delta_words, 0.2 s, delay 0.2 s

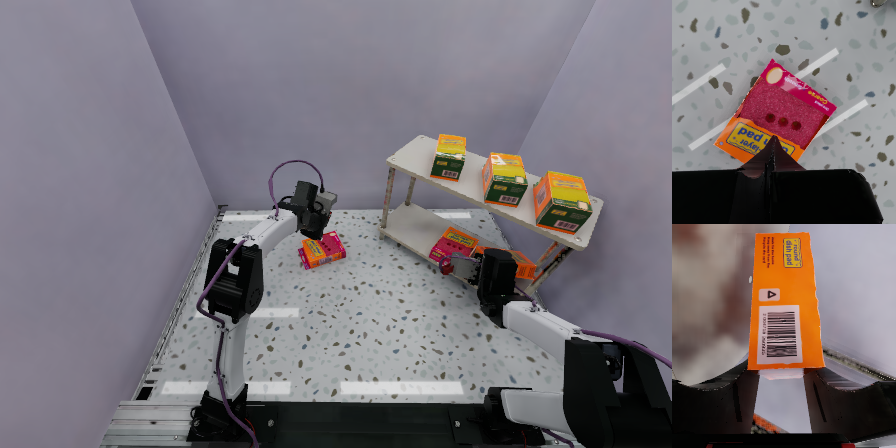R 470 668 465, 48 43 77, 10 -90 43, 40. L -66 709 632, 35 77 54, 85 -2 -53, 0. Camera 809, -2 72 70, 100 2 0

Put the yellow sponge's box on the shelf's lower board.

R right 4 up 12 away 7 tipaway 4 ccw 1 tipright 2 close 5 L left 3 down 1 away 5 tipaway 1 ccw 2
